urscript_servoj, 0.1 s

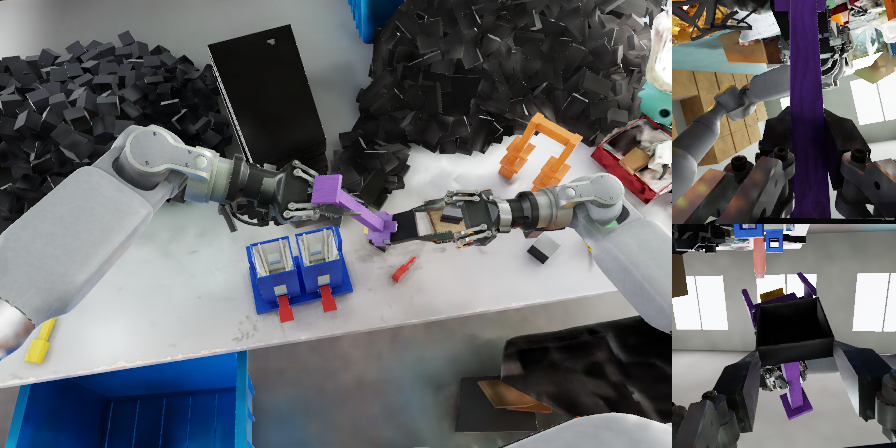R joints -53 29 19 90 -122 -9 72, 442 -181 267, 19 98 -2, -98 18 -11, 49. L joints 136 57 -97 -77 102 21 -67, 459 -70 349, -32 -88 -34, 87 -42 25, 18. Camera 119 69 941, 47 -15 -87, -30 -95 0
servoj([-0.9214, 0.4993, 0.3239, 1.5748, -2.1278, -0.1552, 1.2512]) # right
rq_move(112) # right
servoj([2.3789, 0.9975, -1.6856, -1.3477, 1.7863, 0.3596, -1.1667]) # left
rq_move(203) # left

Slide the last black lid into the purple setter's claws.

servoj([-0.9918, 0.4707, 0.3562, 1.6248, -2.1217, -0.1953, 1.1643]) # right
rq_move(154) # right
servoj([2.3797, 0.9989, -1.6854, -1.3481, 1.7871, 0.3594, -1.1641]) # left
rq_move(246) # left
